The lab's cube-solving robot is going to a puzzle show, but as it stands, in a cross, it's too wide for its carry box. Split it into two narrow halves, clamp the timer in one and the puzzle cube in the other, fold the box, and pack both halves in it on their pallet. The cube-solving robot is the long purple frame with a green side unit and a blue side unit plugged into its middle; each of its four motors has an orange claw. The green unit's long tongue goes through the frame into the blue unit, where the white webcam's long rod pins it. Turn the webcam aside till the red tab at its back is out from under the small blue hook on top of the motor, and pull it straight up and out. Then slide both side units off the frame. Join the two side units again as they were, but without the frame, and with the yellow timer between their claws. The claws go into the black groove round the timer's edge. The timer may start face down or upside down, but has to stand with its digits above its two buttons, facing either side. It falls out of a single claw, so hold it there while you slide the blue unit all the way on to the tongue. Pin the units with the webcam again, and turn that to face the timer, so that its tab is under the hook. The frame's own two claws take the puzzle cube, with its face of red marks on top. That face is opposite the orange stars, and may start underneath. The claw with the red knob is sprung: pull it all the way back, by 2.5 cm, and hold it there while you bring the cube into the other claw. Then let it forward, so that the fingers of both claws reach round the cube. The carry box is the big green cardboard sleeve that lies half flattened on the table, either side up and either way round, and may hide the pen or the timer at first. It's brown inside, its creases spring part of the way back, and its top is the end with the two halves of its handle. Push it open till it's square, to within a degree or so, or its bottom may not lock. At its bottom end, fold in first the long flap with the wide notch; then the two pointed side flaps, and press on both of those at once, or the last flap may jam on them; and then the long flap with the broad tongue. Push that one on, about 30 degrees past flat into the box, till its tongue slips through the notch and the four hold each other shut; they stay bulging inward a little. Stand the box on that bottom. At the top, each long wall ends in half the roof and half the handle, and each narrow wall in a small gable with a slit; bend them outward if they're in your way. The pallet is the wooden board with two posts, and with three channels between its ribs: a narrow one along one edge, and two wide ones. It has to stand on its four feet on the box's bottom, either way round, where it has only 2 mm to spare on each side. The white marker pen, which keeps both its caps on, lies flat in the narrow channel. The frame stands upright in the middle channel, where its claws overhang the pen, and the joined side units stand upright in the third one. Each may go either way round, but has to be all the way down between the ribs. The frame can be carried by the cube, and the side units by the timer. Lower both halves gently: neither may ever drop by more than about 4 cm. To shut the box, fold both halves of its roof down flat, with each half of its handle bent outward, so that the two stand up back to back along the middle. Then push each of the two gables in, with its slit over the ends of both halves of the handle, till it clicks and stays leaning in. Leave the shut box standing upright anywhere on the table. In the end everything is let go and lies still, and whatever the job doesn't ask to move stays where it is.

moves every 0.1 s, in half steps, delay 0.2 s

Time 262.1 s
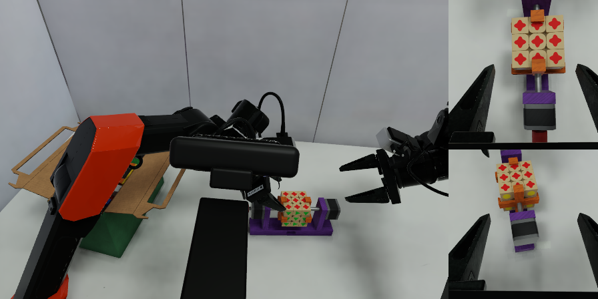C539 R565610359413547518519497598080 L532618359569572504499506400075

R514500500501504508500 L511520493487500506500
R512500501499504506500 L511520493489502505500
R508500501497504504500 L505522493493502507500
L499522494495500507500
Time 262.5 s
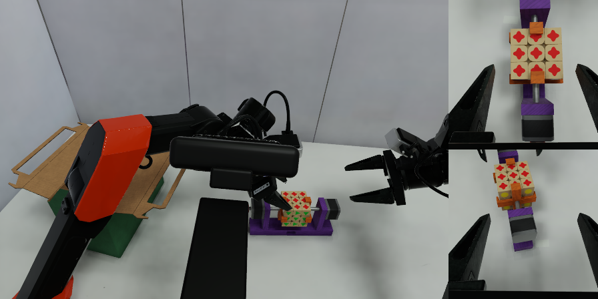C539 R567610359412543521521497598080 L534617359570572500499501400075

L497520492495500507500
L495520493495502507500
L495518493495502505500
L495520493495500505500
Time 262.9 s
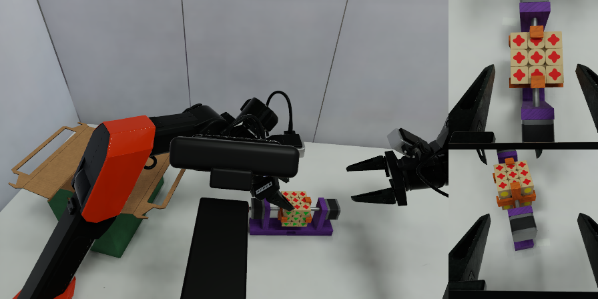C539 R568610359412542521522498597080 L535617359569572499499500400075

L495518495497500506500
L493518495497500506500
L495518493495502507500
L495518493495502505500
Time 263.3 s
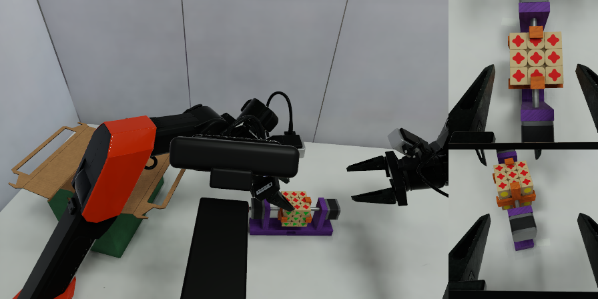C539 R568610359412542521523499597080 L535618359570572499499500400075

L495516495497500504500
L495518495497500506500
L493518495497500506500
L495518493497500506500
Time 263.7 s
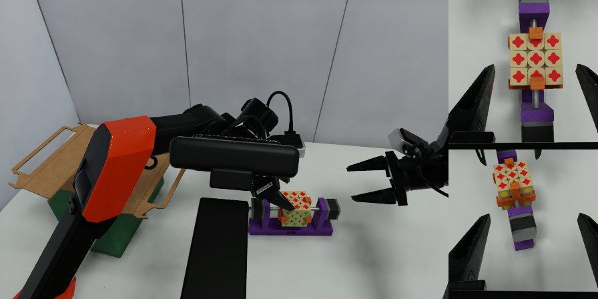C539 R568610359412542521523499597080 L536618359570572499498500400075

L495518495497500506500
L495516493497502504500
L495516493495502505500
L495516495495500507500
